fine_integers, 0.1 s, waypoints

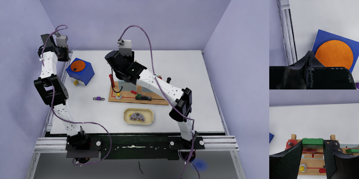R 391 50 311, 94 -7 -33, -7 -100 0, 40. L 525 451 177, 70 -7 -71, -10 -99 0, 0. Camera -167 9 942, 50 -1 -86, 0 -100 0
39074,4982,31061,25252,-861,17944,3994,52507,45146,17744,28666,-1494,11818,0

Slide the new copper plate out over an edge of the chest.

38914,4762,25608,25254,-1162,18377,2554,52375,44974,15602,28638,-1495,11820,0
